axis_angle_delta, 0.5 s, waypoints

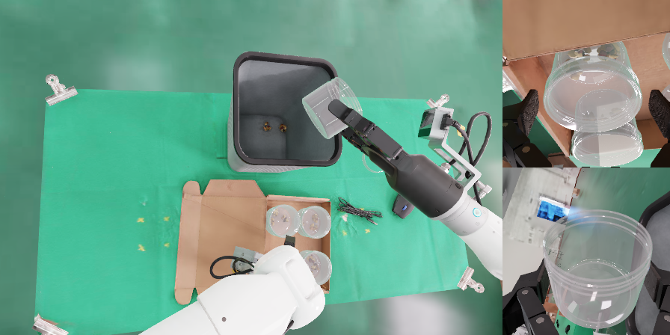R 632 -41 393, 67 73 -9, 21 -30 -93, 80. L 337 -48 58, -10 -28 -96, 95 -32 0, 97. Camera 459 197 850, 16 -22 -96, -6 -98 21

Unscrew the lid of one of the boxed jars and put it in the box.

right position: -2.0 -6.6 -1.6; rotation: -0.66 -0.60 -0.45 6.8; gripper: 6.2
left position: 0.0 0.0 -0.1; rotation: -0.09 -0.93 -0.35 0.7; gripper: 6.6
